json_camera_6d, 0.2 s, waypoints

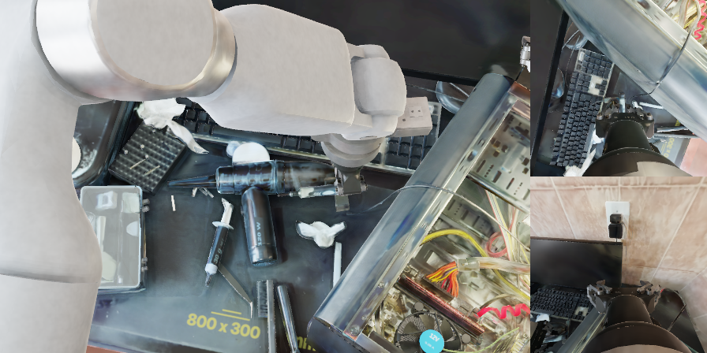R 375 -172 825, 4 -47 88, 100 4 -3, 102. L 116 16 986, 5 35 93, 9 93 -36, 17. Camera 975, 0 -40 -91
{"right": {"position": [0.375, -0.172, 0.825], "rotation": [0.026, -0.880, -0.474, 0.999, 0.043, -0.026], "gripper": 0.102}, "left": {"position": [0.116, 0.016, 0.986], "rotation": [0.994, -0.106, -0.014, 0.094, 0.929, -0.357], "gripper": 0.017}}

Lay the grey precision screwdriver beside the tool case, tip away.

{"right": {"position": [0.375, -0.172, 0.825], "rotation": [0.026, -0.880, -0.474, 0.999, 0.043, -0.026], "gripper": 0.102}, "left": {"position": [0.115, 0.018, 0.977], "rotation": [0.998, -0.057, -0.033, 0.041, 0.930, -0.366], "gripper": 0.000}}
